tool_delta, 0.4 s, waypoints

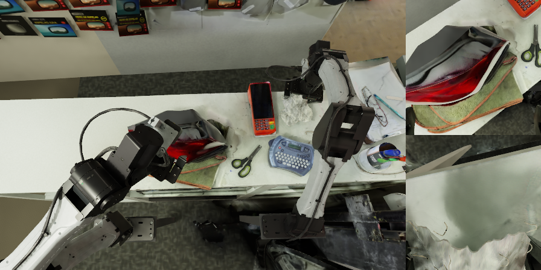R 345 847 419, -5 100 -1, 98 5 -20, 88. L -101 608 160, 33 80 50, 83 1 -55, 98. Camera 890, -1 95 31, 100 1 0

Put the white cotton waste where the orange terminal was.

R503500491499503500490 L500500500
